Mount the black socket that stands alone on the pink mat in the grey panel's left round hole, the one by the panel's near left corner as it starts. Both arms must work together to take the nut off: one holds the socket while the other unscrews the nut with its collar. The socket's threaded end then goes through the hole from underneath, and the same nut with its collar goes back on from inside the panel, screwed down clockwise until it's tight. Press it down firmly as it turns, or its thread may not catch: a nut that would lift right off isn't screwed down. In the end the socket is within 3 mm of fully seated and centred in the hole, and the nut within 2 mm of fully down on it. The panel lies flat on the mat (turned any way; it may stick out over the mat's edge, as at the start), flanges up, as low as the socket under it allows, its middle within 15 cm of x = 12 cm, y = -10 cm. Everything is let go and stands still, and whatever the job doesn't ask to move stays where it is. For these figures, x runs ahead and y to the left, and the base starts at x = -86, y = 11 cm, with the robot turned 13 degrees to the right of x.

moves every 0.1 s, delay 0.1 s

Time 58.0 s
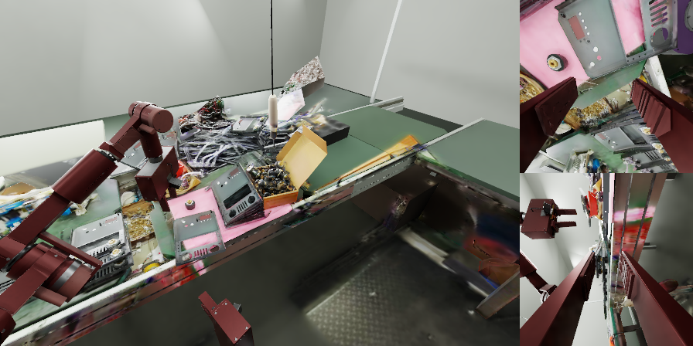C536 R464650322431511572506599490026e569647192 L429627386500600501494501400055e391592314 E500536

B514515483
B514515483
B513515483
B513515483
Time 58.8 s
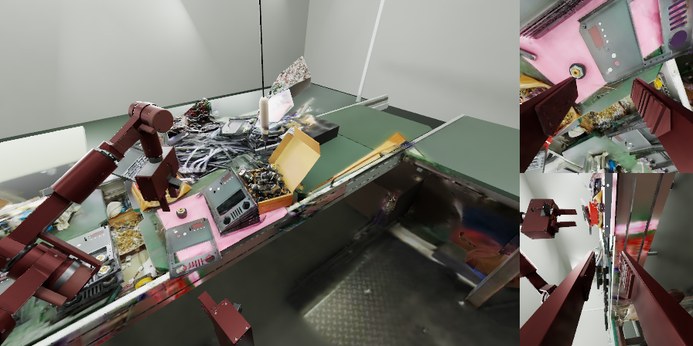C536 R465651325431511571506599490026e571648196 L429628388500600501495501400055e392593316 E500536

B513515483
B513515483
B513515483
B510511487
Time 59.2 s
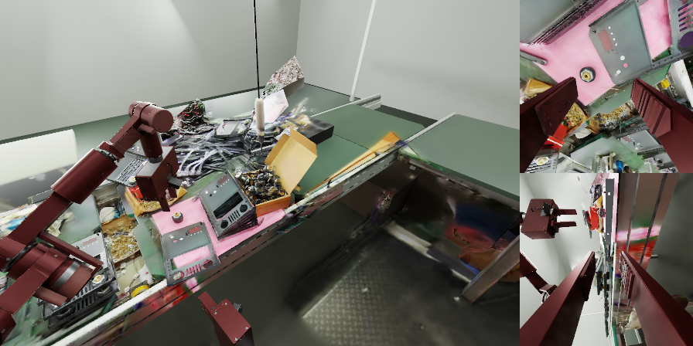C536 R463652319431511572506599490026e568649190 L427629383500600501494501400055e390594311 E500536

B506507492
B503504496
hold
hold
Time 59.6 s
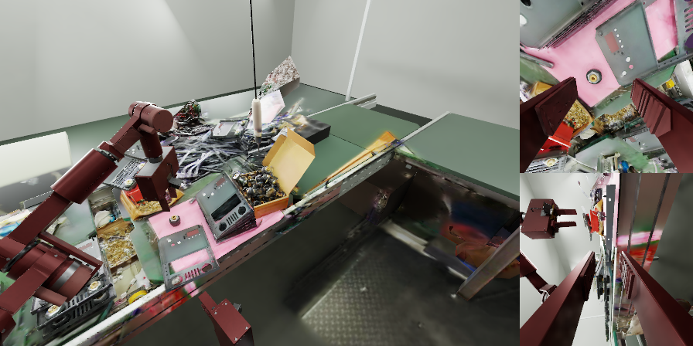C536 R464647323431511571506599490026e569644195 L428623386500600501495501400055e391589314 E500536

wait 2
R493502507 L496514507500495500492
R485503514 L491527513499490500492
R483502517500500500495 L489533514499489500489
R484502516499499500495 L490532515500490500491
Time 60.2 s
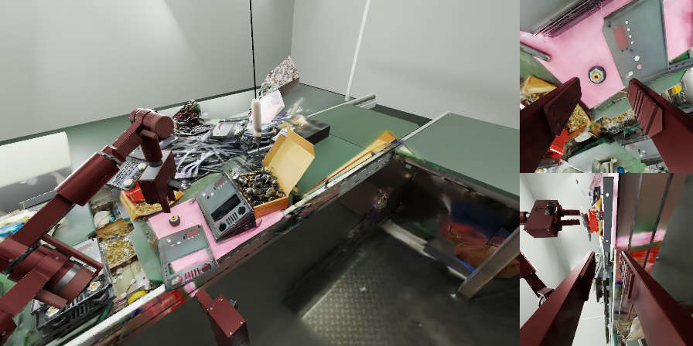C536 R459648327430512571506599489023e567644199 L424632391500600500507500400042e392591314 E500536

R487501513 L494527509500494500491
R490501511e498504516 L498522503500498500494
R492501509e501505515 L500516500
R492499508 L500511500
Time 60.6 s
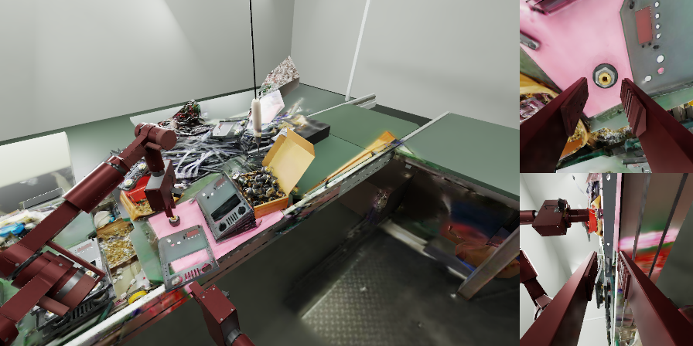C536 R454649333430512570506599489021e563645205 L423642393500600500513500401033e392594312 E500536

R494500505 L500507500
R496501504 L500505500
R498501503 L500503500
R499500502 L500502500
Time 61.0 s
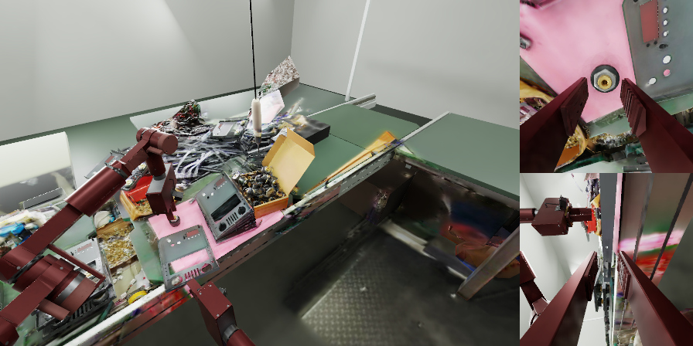C536 R453650334430512570506599489021e563645208 L423644393500600500513500401033e392595312 E500536

hold
Re504502503
Re504502503
hold
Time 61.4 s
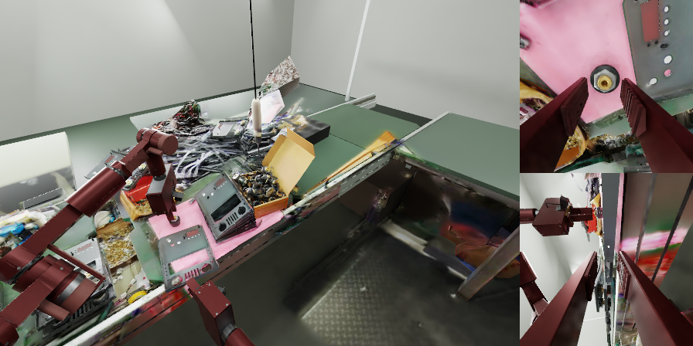C536 R453649334430512570506599488021e563646209 L423644393500600500513500401033e392595312 E500536

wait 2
R499500500 L501501500
R498500501 L501502500
R498501502 L501503500
R498501502 L500504500
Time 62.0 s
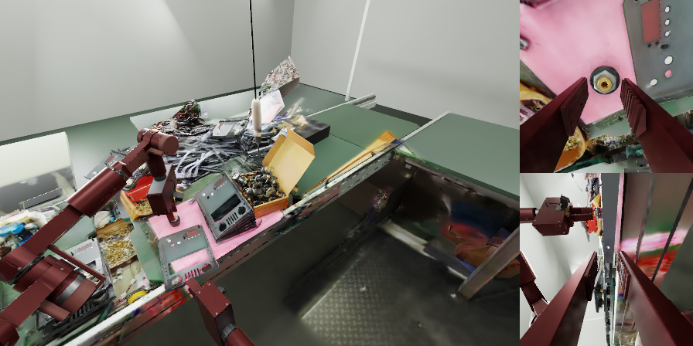C536 R452650335430512570506599489021e563646209 L423645393500600500513500401033e393595312 E500536

R498501502 L500503500500501500500
R498500502 L501502500
R498500502 L501502500
R498500502e504503506 L500503500
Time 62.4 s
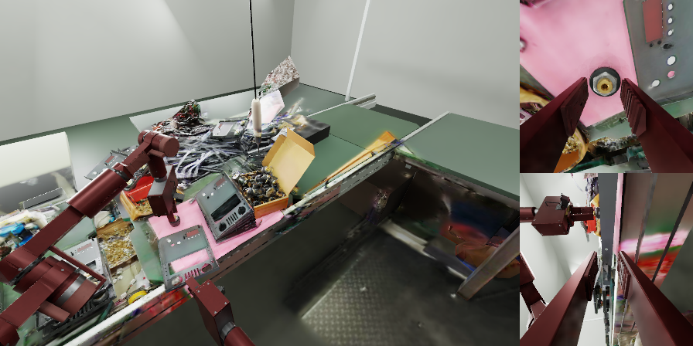C536 R452650335430512570506599489021e563646211 L423646393500600500512500401033e393596312 E500536

R498500502e504503507 L500503500
R498500502 L500503500
R498500502 L500503500
R498500502
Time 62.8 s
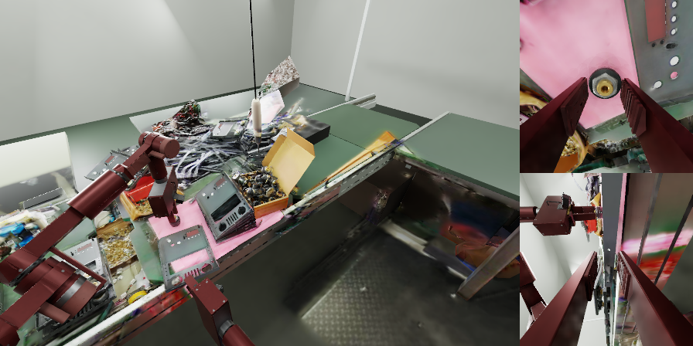C536 R451650336430512570506599489021e563647213 L423647393500600500512500401033e393596311 E500536

R498501502 L500501500
R498501502 L500502500500501500500
R498500502 L500503500
R498500502 L500503500
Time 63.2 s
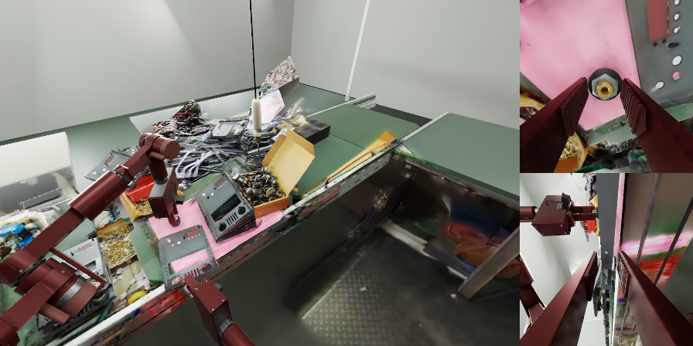C536 R450650337430512570506599489021e563647214 L423648393500600500511500401033e393597311 E500536

R498500502
R499500501500500500479 L500501500500500500467
R499500500500500500478e504502504 L500500500500500500467
R500500500500500500488e504502503 L500500500500500500475
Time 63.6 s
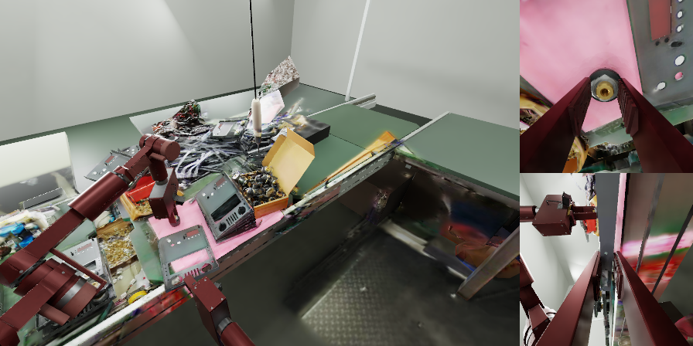C536 R449650337430512570506599488012e563647215 L423649393500600500511500401026e393597311 E500536

R500500500501500500488 L500500500500500500475
R500500500500500500488 L500500500500500500475
hold
hold
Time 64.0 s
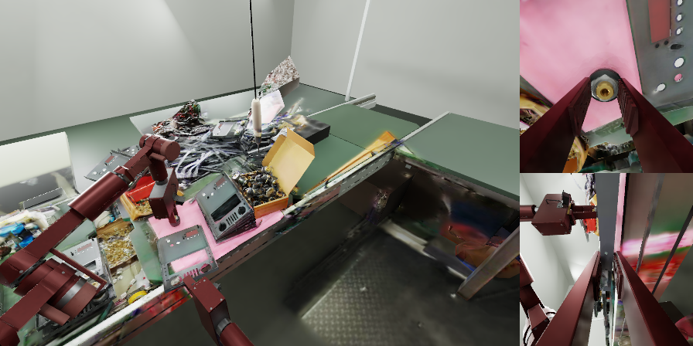C536 R449650337430512570506599489012e564647216 L423649393500600500511500401026e393597311 E500536

hold
hold
R506500494500499500490 L500484500
R513500489500497500490 L500468500
R516500487500497500490 L505467490500505500490
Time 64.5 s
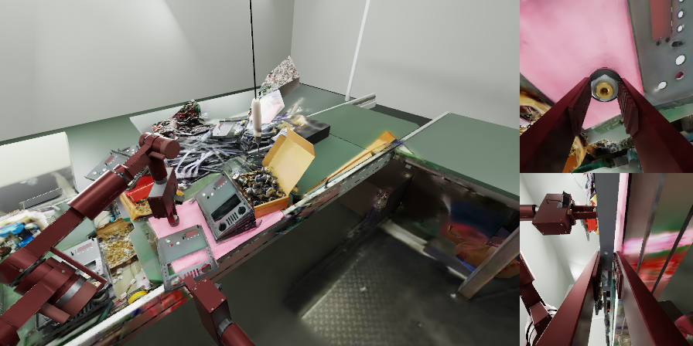C536 R453650335428512569506599489012e567648214 L423641392500600500509500400026e392596311 E500536

R515500486500497500490 L510472479500509499490
R510500491500498500518 L514485468499513499490
R504500496500499500518 L516497460499515499490
R504500497500499500512 L517502457499516498490
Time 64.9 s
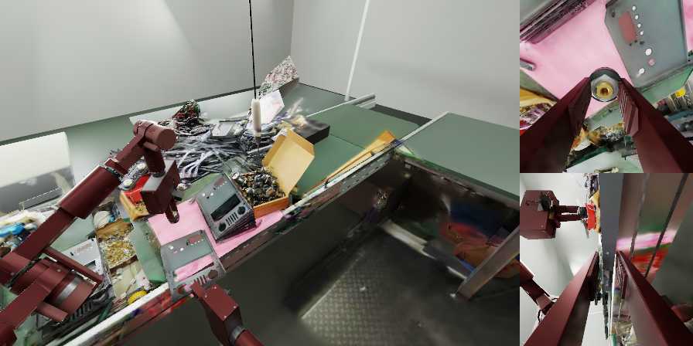C536 R456650332427512567507599489030e573650212 L430635381501600499492499400026e390599310 E500536

R504500496e508502500 L517502457499517498490
R513500487504500497500 L518502457499517498490
R521500478507499493500 L518502458499516498490
R516509478516497484507 L517502457499516499490e490512489
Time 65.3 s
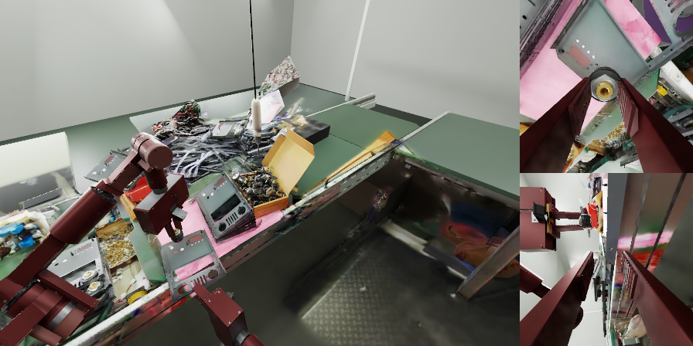C536 R462649325426512567515599499032e581651211 L439636360504600497465498406026e387608304 E500536

R507514483525496477507 L517502458499516499490e488508491
R503516485528495474508 L517501458499517498490
R502515486529495473506 L517501458499517498490
R502515486530495473508 L517501457499516498490
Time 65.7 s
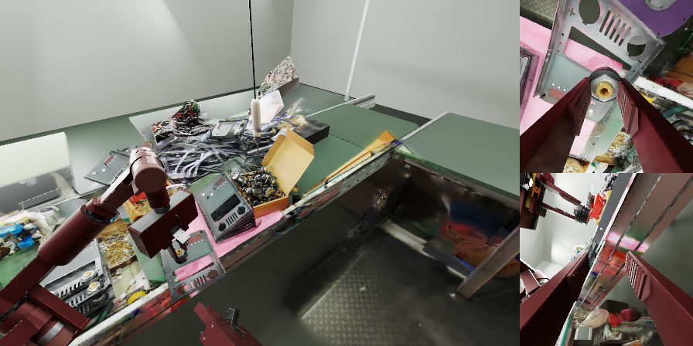C536 R463655319426512567545582534042e589652210 L445636345505600495445499416026e385612300 E500536

R502516485529495473507 L518501457499516498490e492502495
R502516486529495473508 L518502457500517498490e489497498
R502516486529495473506 L516502459500517499490
R502515487528495474507 L514509467499518499490
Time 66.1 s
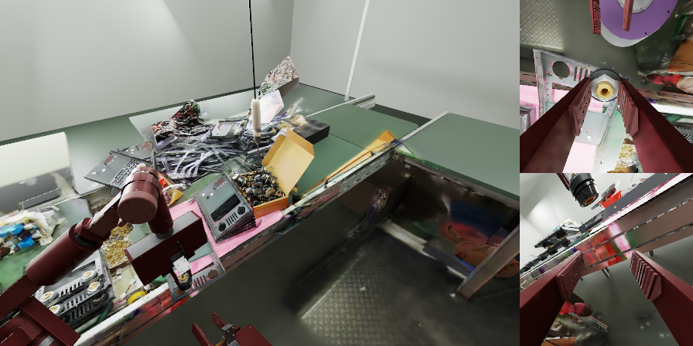C536 R464662314426512567566535567054e595652210 L453637327506600493426500432026e383614298 E500536

R502514488527495475506 L511517474499519498490
R497507496515498486500 L508524483499518498490e487500495
R493500504503500497500 L506528488499518498490e485499495
R491496508 L502525494499510499490
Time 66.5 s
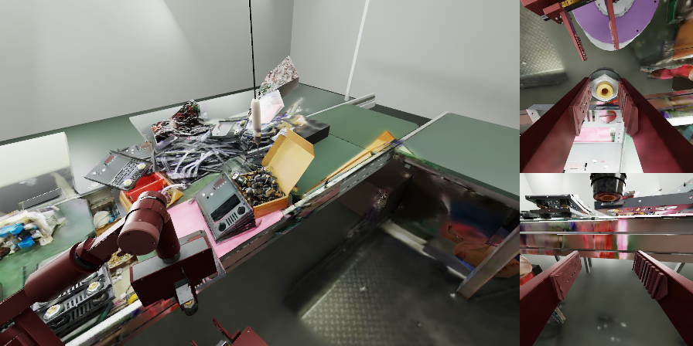C536 R463665311426512567567503574059e596652210 L457646318506599489410501457026e381616295 E500536

R491497508 L501521496500503500490
R495498505 L501519497
R499499502 L501519498
L500511499
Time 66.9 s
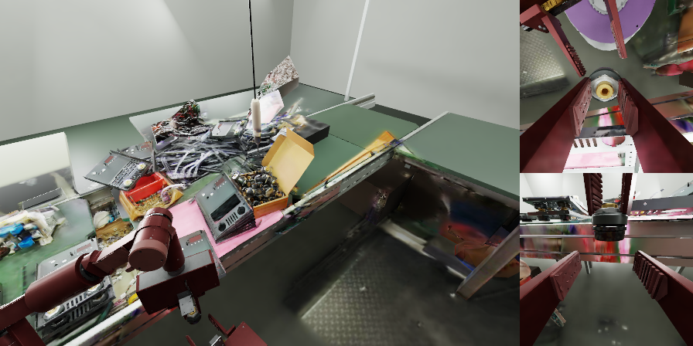C536 R461664313426512567567503574059e593652212 L458654317506599490409502460026e379618292 E500536

L499503499
hold
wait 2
R498500501 L500500500500504500490
R496499503 L500500500500509499490
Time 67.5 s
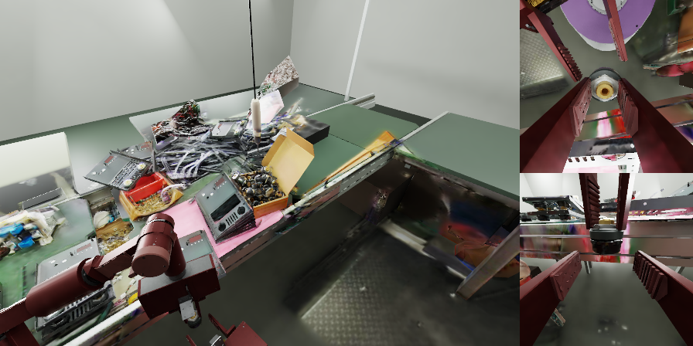C536 R461664313426512567567503574059e593652212 L458656316506599489408501462026e378619292 E500536

R496499504 L500500501500509499490
R496499503 L500500500500507499490
R497499503500500500492 L500500500501507499490
R497499503500500500492 L500500500501507499490
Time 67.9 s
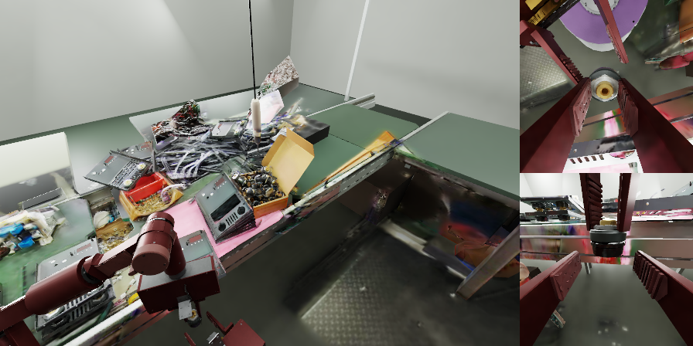C536 R459663315426512567567503574054e592653213 L458656317506599489404503474026e378618292 E500536

R497499503 L500500500500506499490
R497499502 L500500500500505500490
R498499502 L500499500501505500490
R498500502 L500500500501505499490e502503498
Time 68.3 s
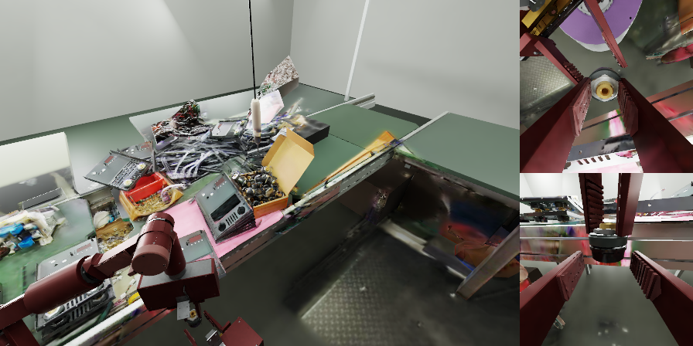C536 R458663316426512567567503574052e590653214 L458656317506599489402504483026e378618292 E500536

R498500502 L500500500500505499490e503504498
R497499502 L500500500500505500490
R497499502 L500500500500505500490
R498500502 L500500500500506499490
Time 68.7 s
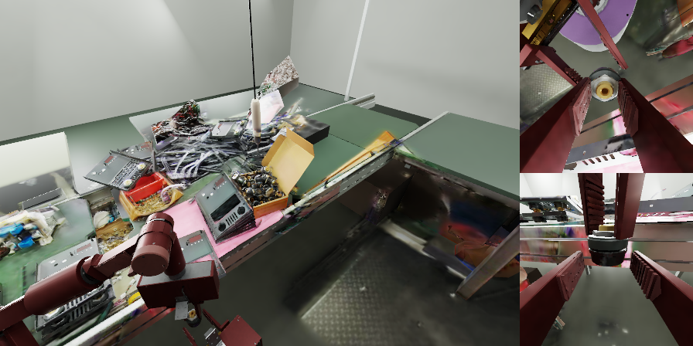C536 R457663317426512567567503574052e590653215 L458656317506599489401505490026e378618292 E500536

R498500502 L500500500500506499490
R497499502 L500500500500505499490
R498499502 L500500500501504500490
R499500501500500500460
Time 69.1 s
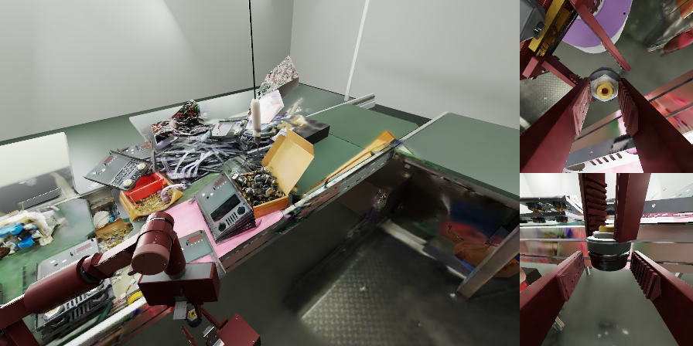C536 R456663318426512567567503574045e589653216 L458656317506599489400506498026e378617292 E500536

R500500500500500500460
R500500499500500500463
R500500500500500500463
R500500500500500500463
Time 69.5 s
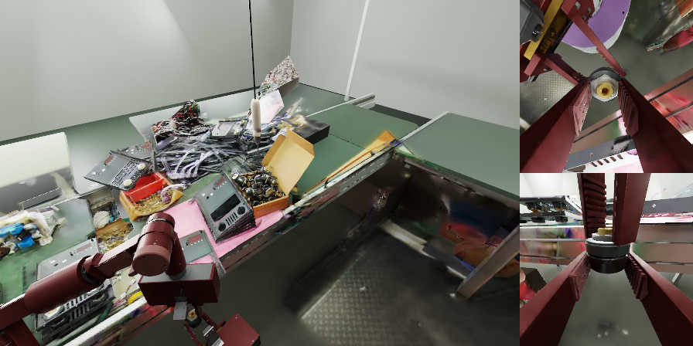C536 R456663318426512567567503574038e589653216 L458656317506599489400506498026e378618292 E500536

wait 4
L500500500499488501490
L499500500498477502490
L499500500497463504490
L500500500497452506490
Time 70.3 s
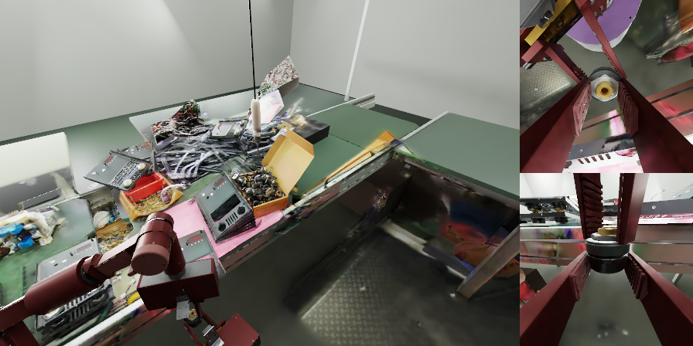C536 R456662318426512567567503574038e588653216 L458656317506599489407502464026e379620291 E500536

L500500500497449506490
L500500499497450505490
L500499499497449506490
L500499499497449506490
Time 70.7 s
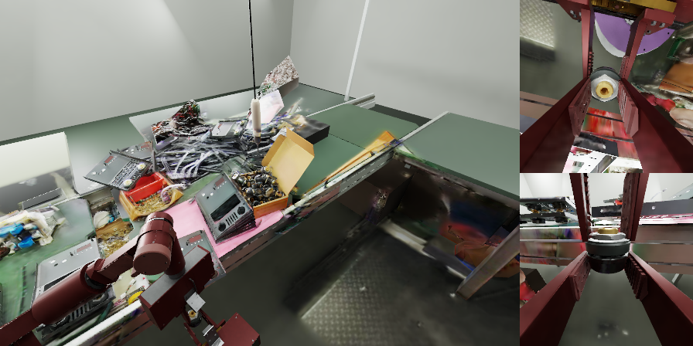C536 R456662318426512567567503574038e588653216 L457655317506599489461492408026e385625287 E500536

L500498500497453505490
L500498500497455505490
L500497499498466504490e502500501
L500497500498476502490e495495505
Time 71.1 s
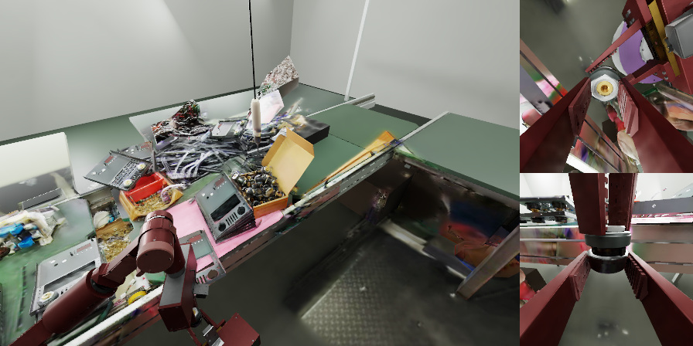C536 R456663318426512567567503574038e588653216 L457654317506599489526488404026e390629285 E500536

L499493501499488501490
L499490501
L499485502
L499482502e491482517
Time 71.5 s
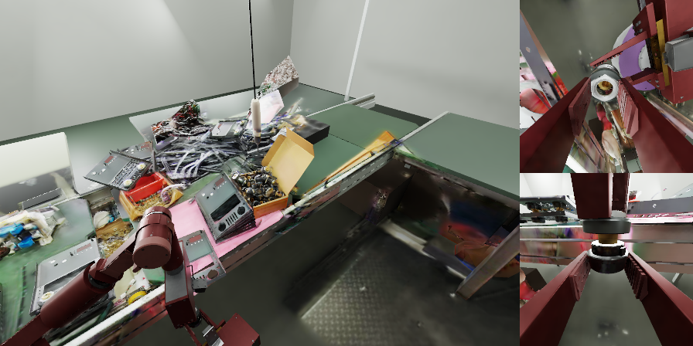C536 R456663318426512567567503574038e588653216 L457649317506599489536487407026e388626288 E500536

L500489501e489485514
L499497502
hold
hold
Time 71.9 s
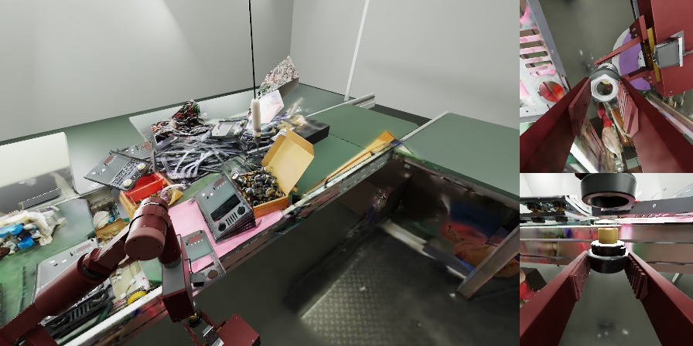C536 R456663318426512567567503574038e587653217 L456647318506599489536488408026e386622292 E500536

hold
R495502506495500497490 L496488505
R491503513489500494490 L493476510
R490502515491500495490 L485483514e482479514
R489500516494500497490 L478494515e470479509
R490500516497500498490 L472500516
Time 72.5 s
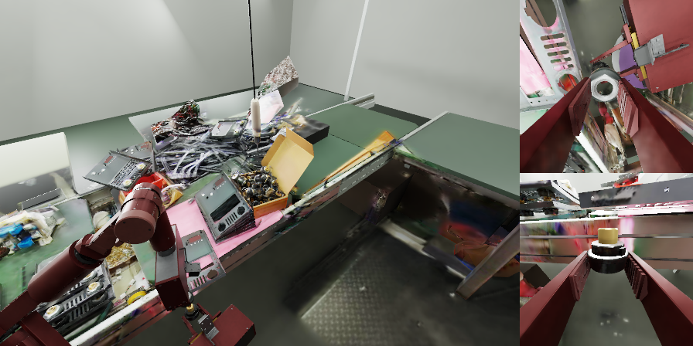C536 R452664324428527564568507573038e581653222 L450641323506599489535488407026e381617294 E500536

R490499516 L474502515
R490499516 L474503514
R490499517 L473503514e472486498
R494499510 L485502508e480488500
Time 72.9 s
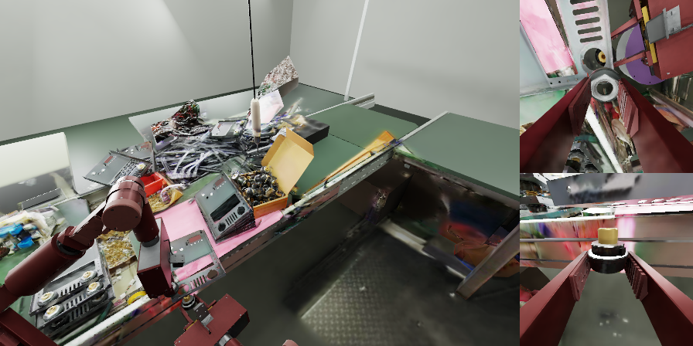C536 R448665331428527564568507573038e578652228 L439642329506599489536488408026e373614293 E500536

R498499503 L495500503
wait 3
R499500500
R497500501500501500490
R497494501
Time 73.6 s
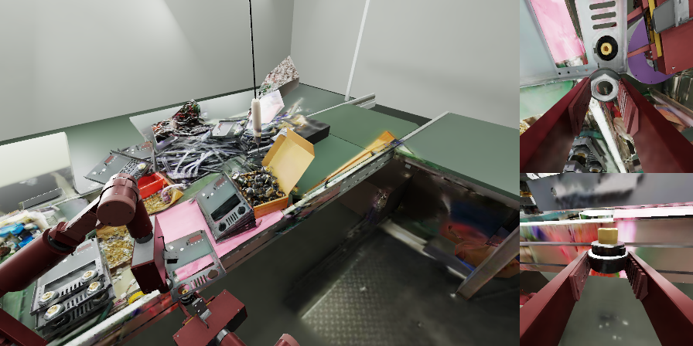C536 R447664332429527565568507573038e576652229 L438642330506599489536488408026e369612293 E500536

R498490501
R499489503
R498489505
R498490503
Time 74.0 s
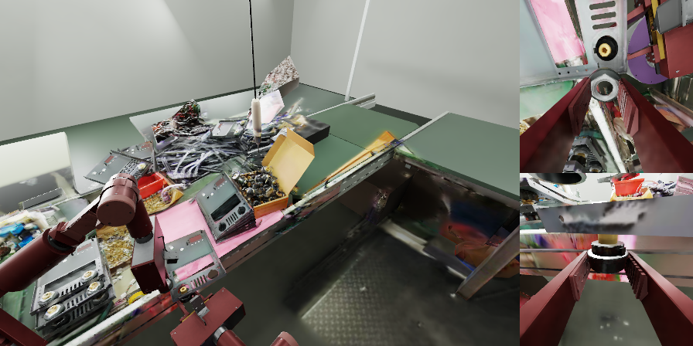C536 R446660332429528565569508572038e574651229 L438642330506599489536488408026e369612293 E500536

R499491502
R500494501
R500498500
R501499498
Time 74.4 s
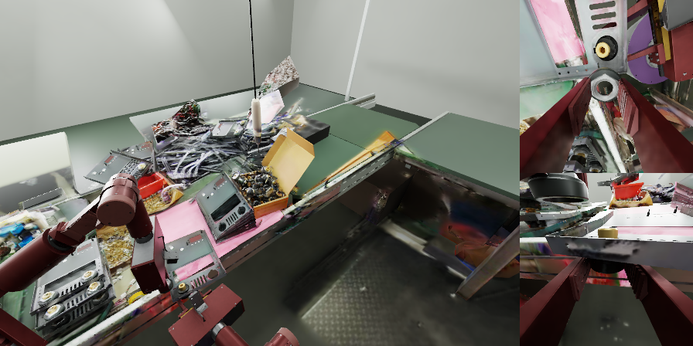C536 R446658333429527565569508572038e573651229 L438642330506599489536488408026e369612293 E500536

R502498497
R502499497e506501503
R502499497e506501503
R501499499503500502490
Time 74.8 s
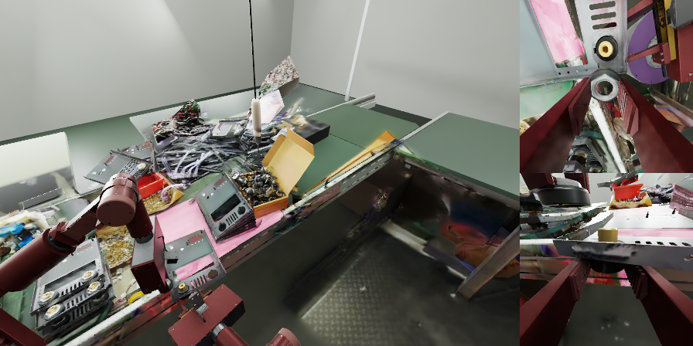C536 R447657332429526565569508572038e575652229 L438642330506599489536488408026e369612293 E500536

R499498501506500504490
R499497501506500503490
R499496502505500502490
R499495502504500502490
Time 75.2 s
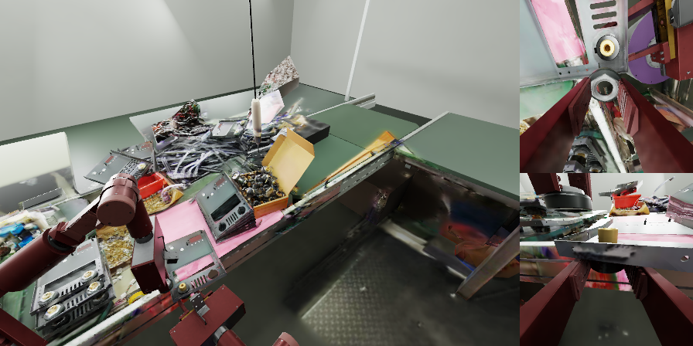C536 R446656332428519567569506573038e576652229 L438642330506599489536488408026e369612293 E500536

R499495502503500502490
R500497501
hold
hold
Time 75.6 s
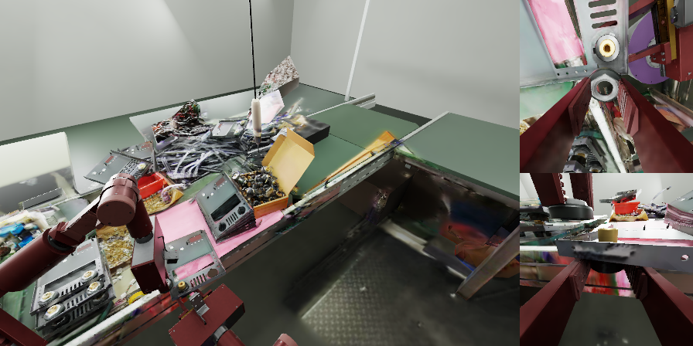C536 R446655333428516567568505573038e577652230 L438642330506599489536488408026e370612294 E500536

hold
L508499503499501500490
L516499506498501499490
L520499508
L519500508499501499490
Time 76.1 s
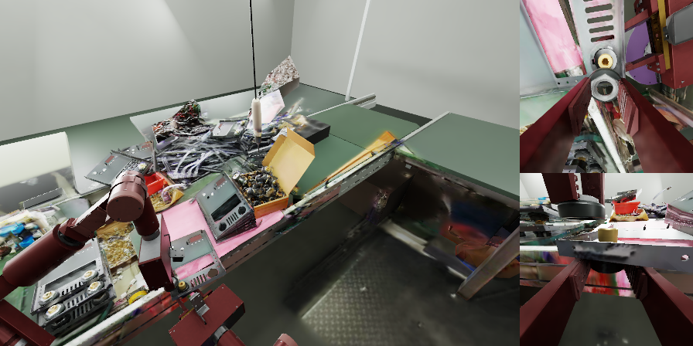C536 R446655333428516567568505573038e577652230 L444642331507599487535485408026e373611296 E500536

L512505504e503494506
L506510500e496497501
L501507499
hold
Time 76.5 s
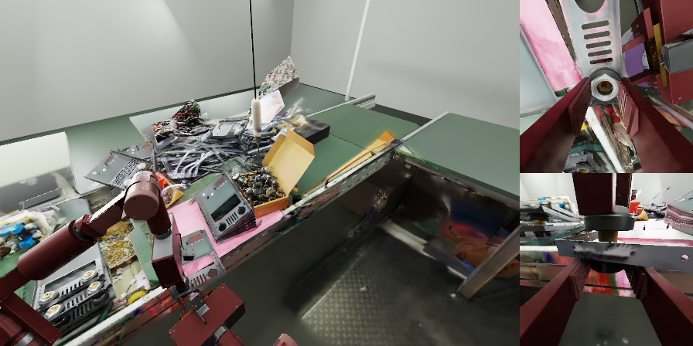C536 R446655333428516567568505573038e577652230 L448644333507599486534485407026e375610298 E500536

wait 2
L500501501
L500503501
hold
L500502499
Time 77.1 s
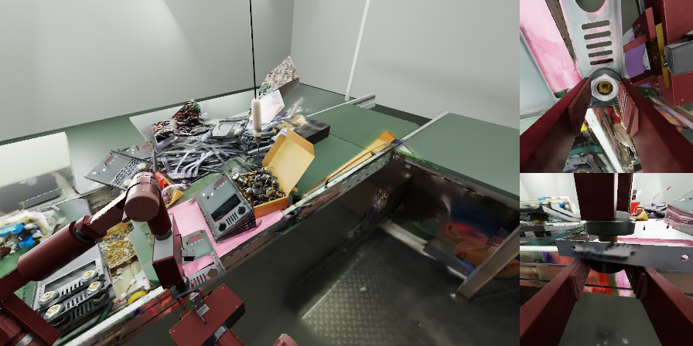C536 R446655333428516567568505573038e577652230 L448645333507599487534485407026e375610298 E500536

L500502499
L500502500
L500502500
L500503500
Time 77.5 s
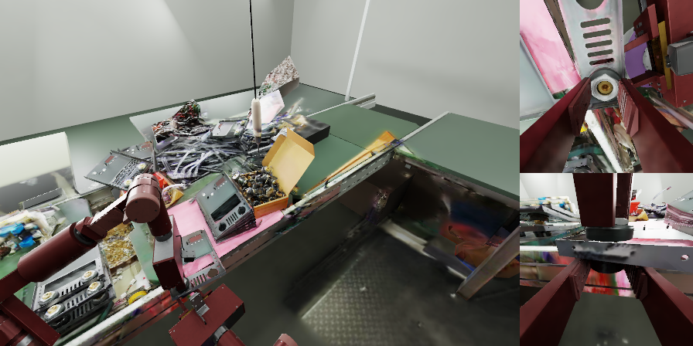C536 R446655333428516567568505573038e577652230 L448646332507599486534485407026e375610297 E500536

L500503500
L500503499
L500503499
L500504500
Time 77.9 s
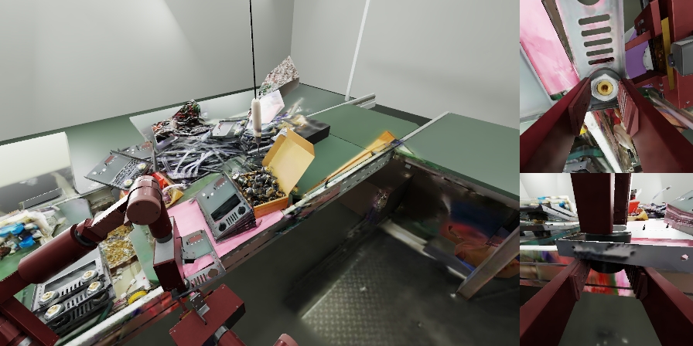C536 R446655333428516567568505573038e577652230 L448647332508599486534485407026e375611297 E500536

L500502500
hold
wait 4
L500501500500503499490
L500501500500505499490
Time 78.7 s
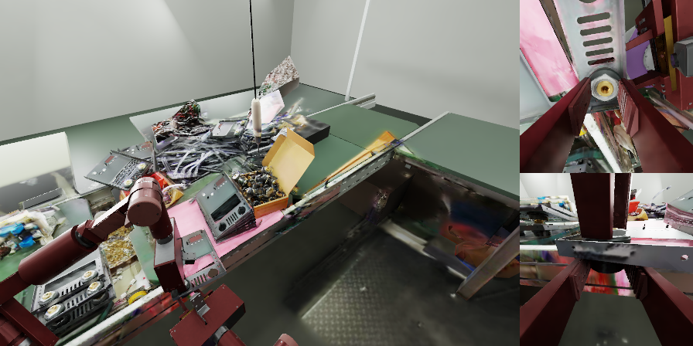C536 R447655333428516567569505573038e577652230 L448648332508599486531485406026e374611297 E500536

L500501500501512499490
L500501500501518498490
L500501500501522497490
L500501500502524496490
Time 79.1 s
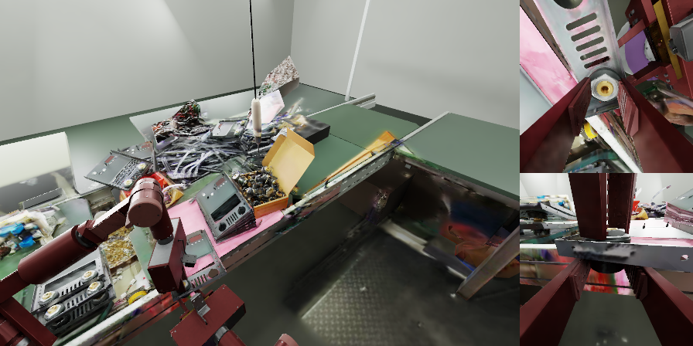C536 R447656333428516567569505573038e577652230 L448649332508599486507485401026e374610297 E500536

L500501500502525496490
L499501499502525497490
L500501500502528496490
L500501500502531495490
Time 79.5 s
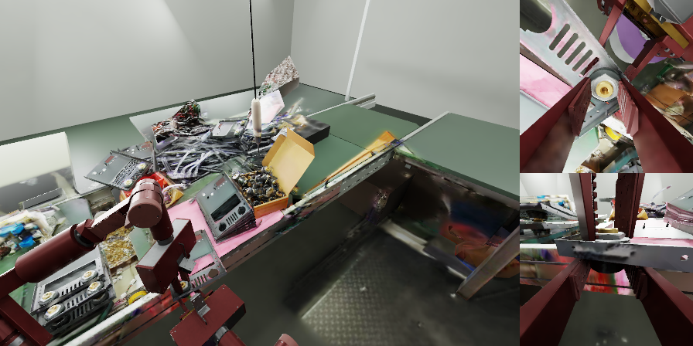C536 R447656333428516567569504573038e577652230 L448649332508599486460490409026e372608297 E500536

L500501500503534495490
L500501500503537495490e499500500
L499500500503538495490e500500500
L500501500503538495490
